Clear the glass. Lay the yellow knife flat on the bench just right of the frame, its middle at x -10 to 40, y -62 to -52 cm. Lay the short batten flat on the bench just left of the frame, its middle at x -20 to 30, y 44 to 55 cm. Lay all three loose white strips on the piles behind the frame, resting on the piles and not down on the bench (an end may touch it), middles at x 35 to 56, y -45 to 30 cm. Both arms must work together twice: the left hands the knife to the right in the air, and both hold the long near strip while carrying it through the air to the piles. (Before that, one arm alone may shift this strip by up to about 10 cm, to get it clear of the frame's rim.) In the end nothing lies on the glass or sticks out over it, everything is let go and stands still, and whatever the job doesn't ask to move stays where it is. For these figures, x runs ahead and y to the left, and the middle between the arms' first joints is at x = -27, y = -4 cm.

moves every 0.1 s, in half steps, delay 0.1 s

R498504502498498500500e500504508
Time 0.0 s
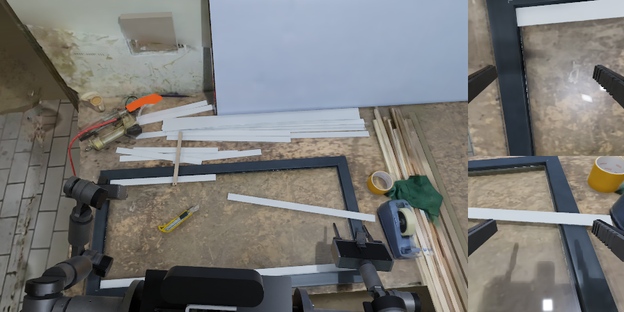C563 R597784332505562579600501493092e604763207 L392785358498596527600502499093e384767300

R492516510494494498500e501518528 L502496502
R483530521488488497500e505532556 L502496502
R471538529484480495500e506544582
R464538536480474495500e509546604 L502498502
R458534538478468493500e509542622 L502498502
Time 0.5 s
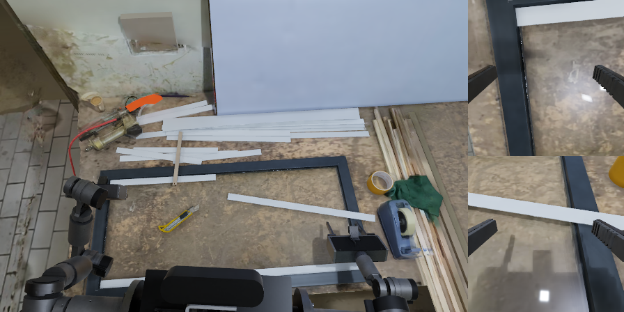C563 R592791336497569572600499505092e605769219 L392785358498596527600502499093e384767300

R456522538478462491500e510534632
R458510536478458491500e510522636
R465498530481458489500e512508632
R473488523483462489500e511498618
R481484515485468489500e509490602
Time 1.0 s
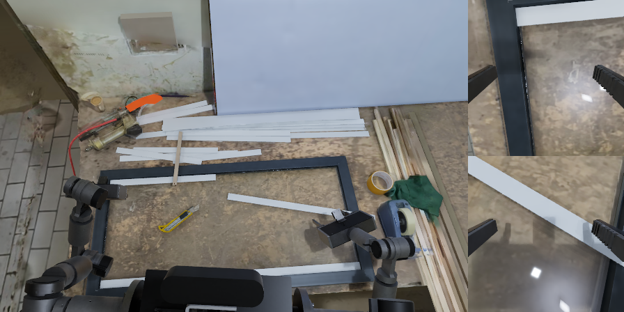C563 R581795344481583552591495541092e608776251 L392785358498596527600502499093e384767300

R488482511490474490500e506488578
R494488506494484494500e502492546
R500494504498494498500e501496518
hold
hold
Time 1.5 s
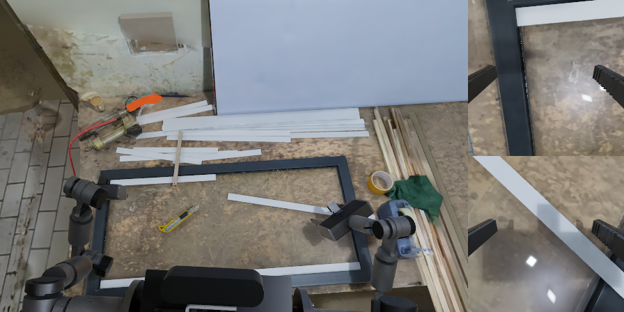C563 R579793346478588542583494556092e609774267 L392785358498596527600502499093e384767300

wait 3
R490504502498496498500e496500508
R464512512494480494500e488496537
R439520519488460491500e481488571
R421522524481446485500e474476599
R425518525479438477500e469462616
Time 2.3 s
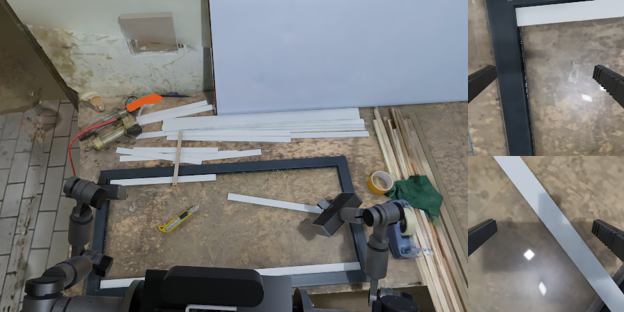C563 R570797348476592530569494572092e607771277 L392785358498596527600502499093e384767300

R443510525479436471500e467448620
R467500524480440467500e469438612
R489492523482450465500e472436595
R505486520487464471500e477444573
R509486514493480482500e486464543
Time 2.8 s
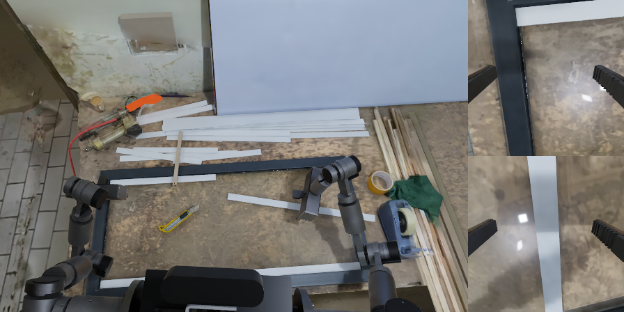C563 R560799353494600503522499598092e599759303 L392785358498596527600502499093e384767300

R504494508498492492500e495484516
hold
hold
hold
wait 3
R500504496500502500460 L500500500500500500460
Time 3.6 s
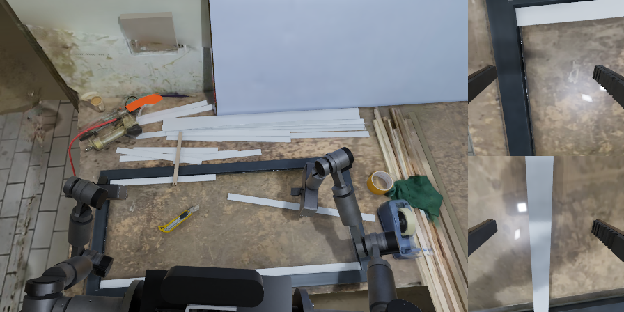C563 R561797355500600500515500599092e598755308 L392785358498596527600502499093e384767300

R500508494500502500460 L500500500500500500460
R500510494500502500460 L500500500500500500460
R500508494500502500473 L500500500500500500473
R498508496500500500486 L500500500500500500486
R498508498500500500495 L500500500500500500495
